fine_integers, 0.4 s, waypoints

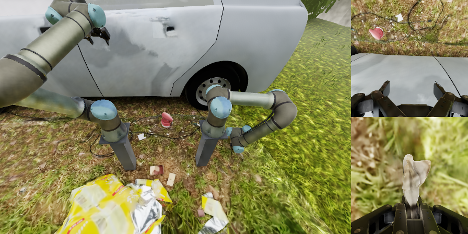R 98 -666 36, 0 0 -100, 3 -100 0, 23. L 377 376 900, 45 0 -89, 0 100 0, 88. Camera -562 -7 1248, 67 -7 -74, -7 -100 3
9807,-66555,3559,-31363,-497,-9,2286,37732,37586,89984,7,26732,54,8758

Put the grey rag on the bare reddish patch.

9793,-66631,9957,-31392,-529,-5,31,37733,37585,89987,7,26731,53,8760
